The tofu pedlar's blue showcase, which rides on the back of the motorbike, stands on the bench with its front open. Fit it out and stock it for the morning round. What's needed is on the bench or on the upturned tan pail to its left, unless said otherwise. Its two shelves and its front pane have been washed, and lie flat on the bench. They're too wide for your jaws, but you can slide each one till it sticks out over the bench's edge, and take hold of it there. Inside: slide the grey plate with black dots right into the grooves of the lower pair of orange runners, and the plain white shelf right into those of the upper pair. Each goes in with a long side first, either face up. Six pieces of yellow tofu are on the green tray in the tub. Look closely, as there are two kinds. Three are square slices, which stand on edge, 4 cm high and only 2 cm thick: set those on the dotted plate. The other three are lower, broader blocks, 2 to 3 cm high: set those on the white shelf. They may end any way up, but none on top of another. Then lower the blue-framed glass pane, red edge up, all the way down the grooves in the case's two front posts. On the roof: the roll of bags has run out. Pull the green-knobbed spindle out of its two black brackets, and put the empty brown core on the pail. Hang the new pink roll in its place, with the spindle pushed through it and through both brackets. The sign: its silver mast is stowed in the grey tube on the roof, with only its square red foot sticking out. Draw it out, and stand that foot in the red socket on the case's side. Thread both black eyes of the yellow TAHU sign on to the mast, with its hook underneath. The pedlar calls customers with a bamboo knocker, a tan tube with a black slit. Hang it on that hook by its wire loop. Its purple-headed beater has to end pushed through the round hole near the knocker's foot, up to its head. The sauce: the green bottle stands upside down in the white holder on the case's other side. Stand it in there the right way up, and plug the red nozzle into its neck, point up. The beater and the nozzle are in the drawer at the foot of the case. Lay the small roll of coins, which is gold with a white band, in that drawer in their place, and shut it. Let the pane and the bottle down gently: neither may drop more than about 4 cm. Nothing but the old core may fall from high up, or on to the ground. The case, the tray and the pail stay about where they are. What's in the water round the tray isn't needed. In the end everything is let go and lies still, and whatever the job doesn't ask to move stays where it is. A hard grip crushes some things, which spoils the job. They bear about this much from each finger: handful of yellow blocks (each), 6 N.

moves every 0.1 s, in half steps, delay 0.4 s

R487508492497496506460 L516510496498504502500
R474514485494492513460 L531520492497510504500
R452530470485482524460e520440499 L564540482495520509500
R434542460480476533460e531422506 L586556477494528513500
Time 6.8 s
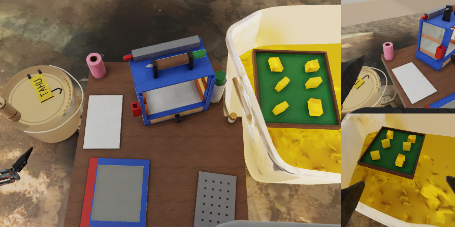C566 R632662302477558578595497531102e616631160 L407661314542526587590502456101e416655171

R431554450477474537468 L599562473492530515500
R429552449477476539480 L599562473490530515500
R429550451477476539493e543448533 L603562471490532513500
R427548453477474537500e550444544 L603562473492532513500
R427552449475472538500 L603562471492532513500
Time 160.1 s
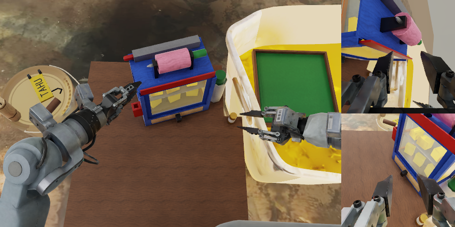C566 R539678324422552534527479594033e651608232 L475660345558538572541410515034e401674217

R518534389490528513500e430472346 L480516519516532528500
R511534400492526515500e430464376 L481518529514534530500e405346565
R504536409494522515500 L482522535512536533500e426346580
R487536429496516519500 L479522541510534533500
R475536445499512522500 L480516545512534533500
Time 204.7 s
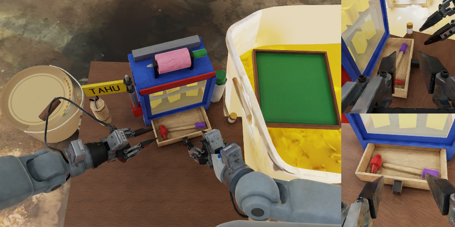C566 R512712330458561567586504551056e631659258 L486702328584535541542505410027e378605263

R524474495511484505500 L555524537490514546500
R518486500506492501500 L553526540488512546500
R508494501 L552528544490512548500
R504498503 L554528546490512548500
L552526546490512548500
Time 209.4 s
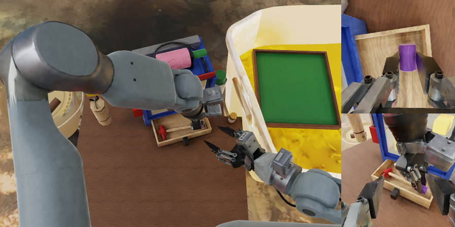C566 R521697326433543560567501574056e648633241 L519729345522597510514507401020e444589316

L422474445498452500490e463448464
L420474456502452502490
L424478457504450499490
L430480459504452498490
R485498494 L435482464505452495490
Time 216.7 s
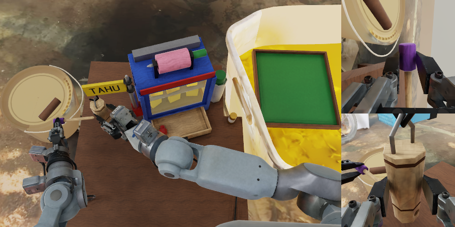C566 R439704349425532558561500579040e583679280 L406716347473540588498409541019e410671193

L525500503
L529500502
L529500502e526518499
L531502504e534520498
L531502504
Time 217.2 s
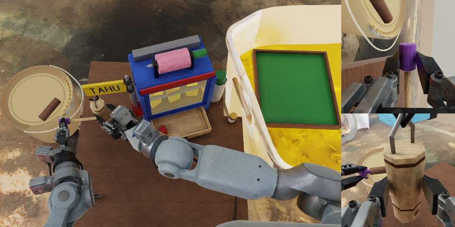C566 R439704349425532558561500579040e583679280 L411716347473540587498409541019e414674192

L535500504
L537500503
L541502505e538522499
L553502505e548526498
R498500496 L566500508502506498490
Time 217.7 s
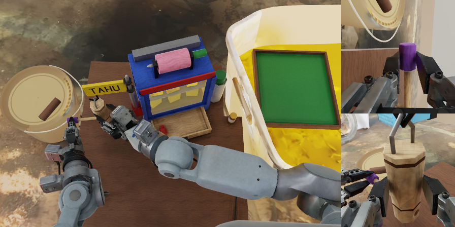C566 R439704349425533558561500579040e583679280 L417716348473540587498409541019e419677193

R495500493 L572496511502508498490
R493500491 L576496510501510496490
R488502485 L568490511503510496490e533516504
R486504482 L562488512504510498490e533514502
R485504478498494502490 L558488513504510498490
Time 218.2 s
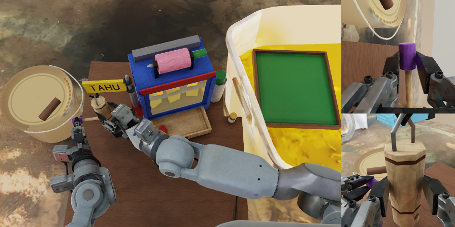C566 R440703351426532559563499578040e584679280 L421717348468540586498409542020e426682194

R483504476498494502490 L550486514504510498490
R483506474498494500490 L548486512503510496490
R480506472496494501490 L544486511503510496490
R480506472496494501490 L542486511504510498490
R480506472496494501490 L542484511504510498490
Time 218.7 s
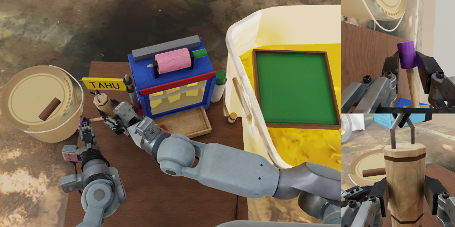C566 R442703353427531561564498577040e584679280 L426718348468540586498409542021e431684194

R480506472496494501490 L542484511504508498490
R480506472496494502490 L542484511504508498490
R480506472496494502490 L540484513504510498490
R480506472496494501490 L540484513504510498490
R480506472496492501490 L540484513504510498490
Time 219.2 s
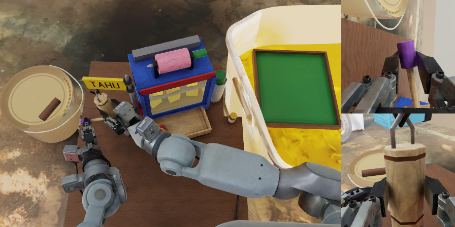C566 R442703353427531561564498577040e584679280 L427719348469541586498409542021e431684194

R478506471496492501490 L540484513504510498490
R478506471496492501490 L540484511504510498490
R480506470496494502490 L540484511504510498490
R480506470496494502490 L500500500500500500490
R480506470496494501490
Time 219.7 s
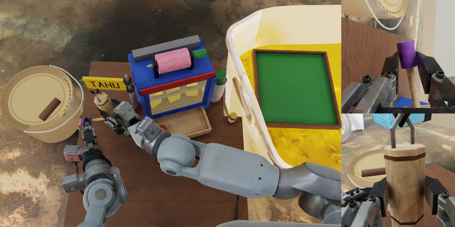C566 R442703353427531561564498577040e584679280 L427719348468541586498410542021e431684194

R480506470496492501490 L504498501
R483506474496494501490 L508498503
R483504474498494502490 L508496503
R483504476498494502490 L508496503
R485506476496494501490 L510496503
R485506476496494501490 L510496503
R485504476496494501490 L510496503
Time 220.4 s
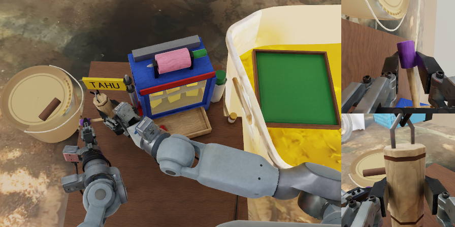C566 R441703352427532561564499577040e584679280 L426719348468541585497410543021e432684194

R485504476498494500490 L511496505
R485504476498494500490 L511496505
R493500489498498500514 L505492507506504501490
R500498502500500500511 L499492510512504500490
R498502502498500498510 L491492511516504502490
R499504504498500496500 L483500506514502502490
R499502506495500495500 L478504503514500502490
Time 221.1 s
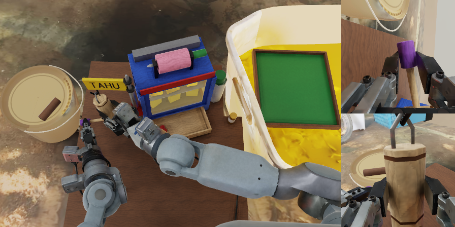C566 R441703352427532561564499577040e584679280 L426719348468541585497409542021e432684194

R499502508495500495500 L480502505516500502490
R497500508498500496500 L480506505514500502490
R497502508496498497500 L478506505514500502490e486498504
R499502506495498495500e499482522 L479502507515500504490e481498507
R499500510495500495500e499480524 L481500508515502504490
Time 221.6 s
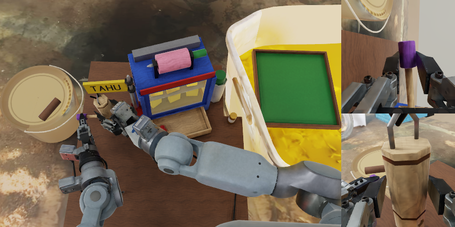C566 R440704352427535559563499578050e583678281 L424716351470527591499404528020e433684193

R497502506 L487502508512502502490
R499504506498500496500 L486502504510502503490
R502506504 L492502503e487498506
R502502504e501490510 L496504501e484496504
R502500504e503492510
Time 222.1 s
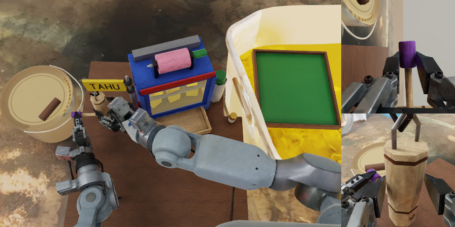C566 R439703353428540556562500579050e581675285 L419715353470513594501401514019e432684194

R504502503
R504504501
R502504502
hold
hold
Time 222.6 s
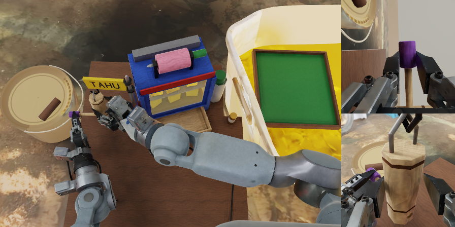C566 R438703354428541556561500579050e581674287 L418715353470509595502401510019e431684194

hold
hold
hold
L500500500502494500490
L500500498504490499490
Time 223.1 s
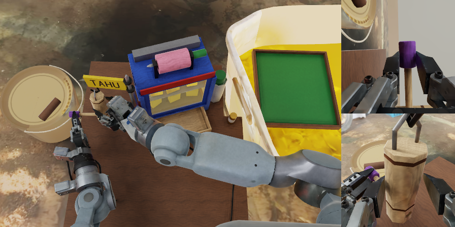C566 R439704354428541556562500579050e581674287 L418715353470509595502401510019e432684195

L504502499506488499490
Re504486514 L502504498506488501490
Re504484516 L504504499506488501490e520512514
L504506498506490499490e516510514
L506504501
L502504500
R502500500500500500460
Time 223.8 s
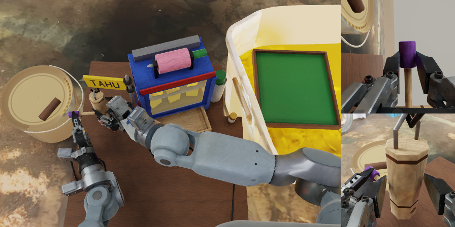C566 R438704354428541556562501579050e581673288 L417715353462505592502400506019e437687196

R500500500500500500460
R500500500500500500460
R500498500500500500461
R500498500500500500460
R500498500500500500460
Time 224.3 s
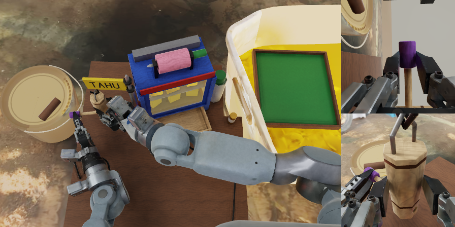C566 R439704354428541556562500579040e581672289 L418715353459503591502400504019e438688198

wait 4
L504502499
L510502501
L512500500
L514500502
L514500502
L514500502
L514500502
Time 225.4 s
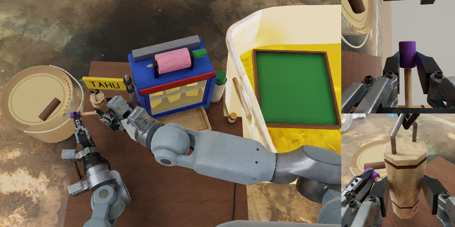C566 R439704354428542556562500579040e581672289 L419715353459503591502400504019e439688198

L512500502
L508500503
L504500501
hold
hold
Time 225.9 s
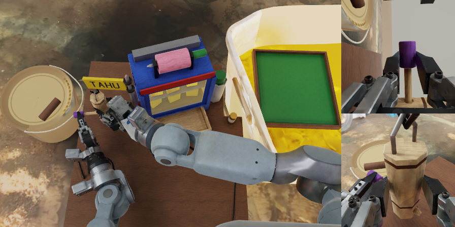C566 R439704354428542556562500579040e581672289 L422715353459503591502400504019e440689198

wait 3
L508500501
L516500502
L525500503
L525500503
L527500503
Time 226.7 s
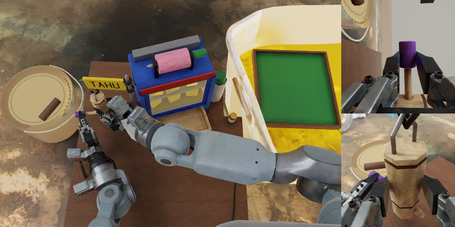C566 R439704354428542556562500579040e581672289 L423715353459503591502400504019e440689199

L527500503
L525500503
L521500503
L516500502
L514500502
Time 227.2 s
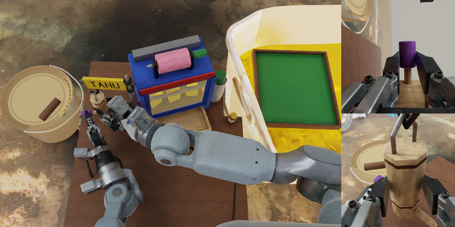C566 R439704354428542556562500579040e581672289 L428715354459503591502400504019e443690199

L508500501
hold
hold
hold
R500500500500500500514 L502500500500500500514
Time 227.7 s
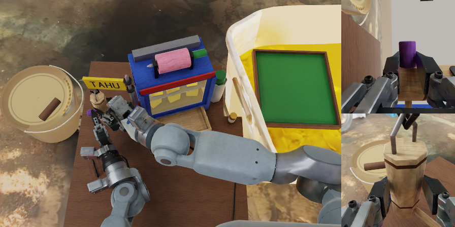C566 R439704354428542556562500579040e581672289 L432715354459503591502400504019e445691200

R500500500500500500509 L502500500500500500513
R500500500500500500508 L502500500500500500511
hold
hold
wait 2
R509496491 L493500491
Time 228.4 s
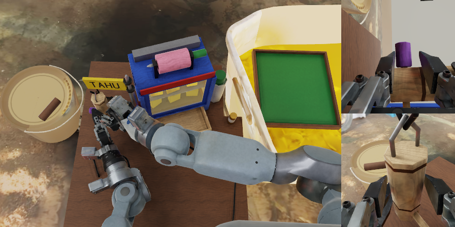C566 R439704354428542556562500579048e582672289 L433715354459503591502400504030e445691200

R518490484 L487500479
R527486472 L482502468
R528482464 L479502462
R530480452498498498500 L482502470
R533476445e544488494 L485502478
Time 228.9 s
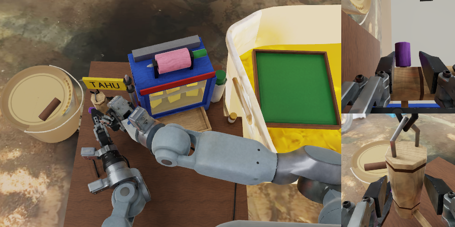C566 R440703353428541556562500579048e583672289 L432715353458503591502400504030e445690199

R561478454495492493500e566468500 L505496477499508496534
R584482461492486485500 L522494471499516492534
R604480479491486479507 L552488447500530486525
R606474480489484479507 L572482428501540480507
R613474484489484479505e595404504 L578482417499544476500e416410428
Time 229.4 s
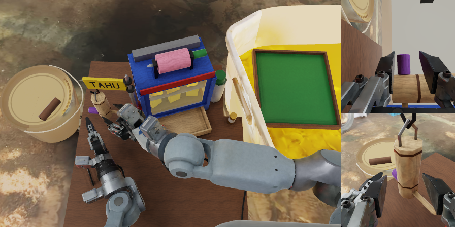C566 R449699343429544555561500579048e593669286 L429715347459503591501400504035e442686192

R615476487489484477500e591396499 L578480417499544476500e412408443
R615480485491484475500 L584480419501546476500
R615482485491484477500 L586484416499546474500
R614482492491484477500e566342494 L580484417499544476500
R615484499491484475500e551338491 L576482420499544478500
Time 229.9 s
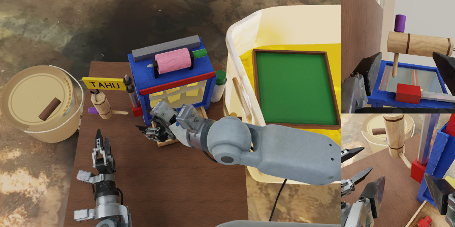C566 R475696337432562539550500587054e615651286 L444711333489506599485401505064e430672179

R615482516493480475500 L564488431498538482500
R614484528495480476500 L553492443498530484500e468466502
R612482544497480476500 L538494463498520488500e484482500
R607482549497478478500e497412494 L521500475499512494500
R601480568499474480500 L508502487500506498500
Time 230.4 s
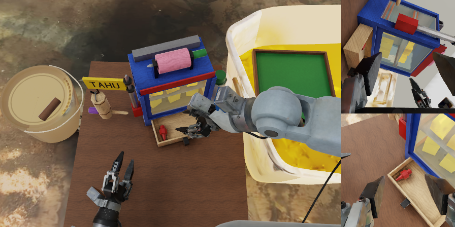C566 R503691333441577522534500594054e631619284 L465706314529503596467406513064e413654173

R602482576499472478500 L503504492
R597482584499474480500 L501504496
R594480585499474480500 L502502498
R570494588500476482500
R546506589502476484500
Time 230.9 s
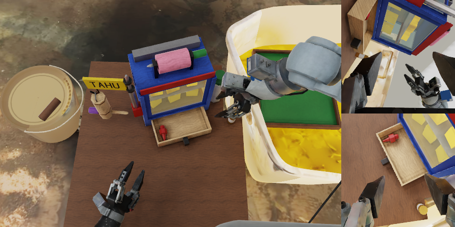C566 R528687342453588506510499599054e632598282 L472704307542501591463409518064e409650174

R509530584500478486500
R482546583498482486500
R468550569498486488500
R471544560499490492500
R485530540499494494500
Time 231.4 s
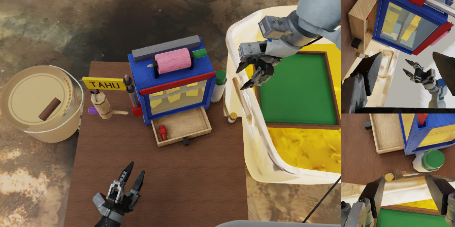C566 R543685362466594496484499599054e619591293 L472704307542501591463409518064e409650174

R491522525
R502510512
R502506504
R504504499
R504504498
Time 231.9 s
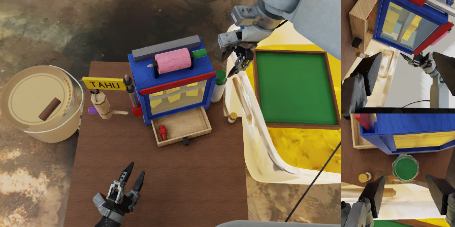C566 R536694376474596492473501596054e600596307 L472705307542501591463409518064e409650174

R504504498
R502504498
R502504498
hold
hold
hold
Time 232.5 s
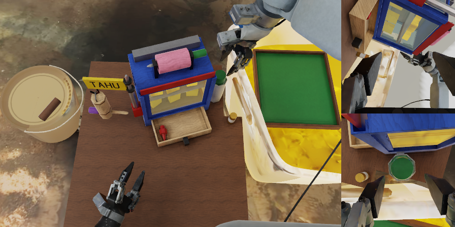C566 R537694377474596492473501596054e599596307 L472705307542501591463409518064e409650174

hold
R496516499500498500496
R492534497
R487550496
R487554496
R490542497
R494530499
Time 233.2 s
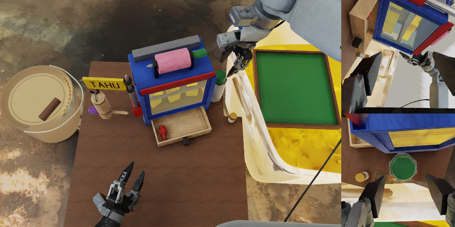C566 R536696376474596492473501596052e598597308 L472705307542501591463409518064e409650174

R496514502502502500460
R498504502500502500460
R498500502500500500460
R500498502500500500463
R498498502500500500463
